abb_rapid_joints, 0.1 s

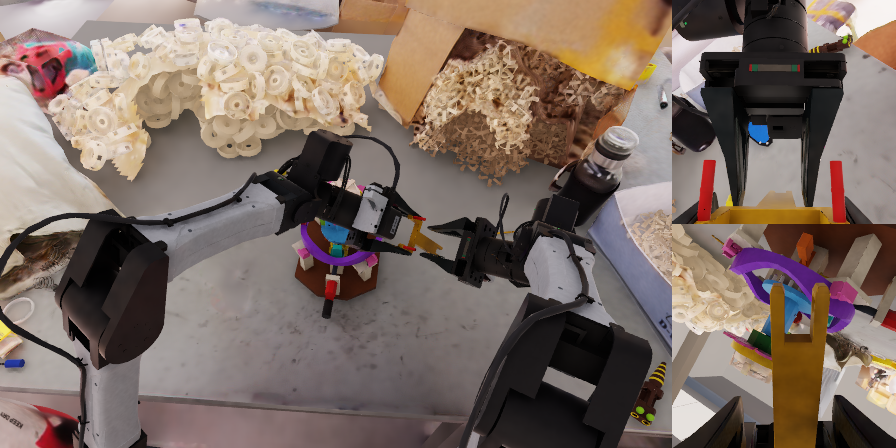R joints -20 98 68 -42 -64 78, 374 -209 174, 44 80 -42, -85 22 -48, 45. L joints -32 115 91 -12 56 62, 361 -164 212, -7 -94 -34, -85 23 -47, 57. Camera -48 -95 761, 60 7 -80, 12 -99 0
T_ROB_R: MoveAbsJ [-20.4,98.0,67.7,-42.1,-64.1,77.8], vmax, fine, tool0;
T_ROB_R: g_MoveTo 44.6;
T_ROB_L: MoveAbsJ [-32.4,115.5,90.8,-12.3,56.4,62.4], vmax, fine, tool0;
T_ROB_L: g_MoveTo 56.9;

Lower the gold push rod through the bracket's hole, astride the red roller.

T_ROB_R: MoveAbsJ [-23.3,98.3,69.8,-53.2,-65.0,69.0], vmax, fine, tool0;
T_ROB_R: g_MoveTo 44.9;
T_ROB_L: MoveAbsJ [-32.3,115.0,90.6,-11.8,56.2,62.3], vmax, fine, tool0;
T_ROB_L: g_MoveTo 47.1;
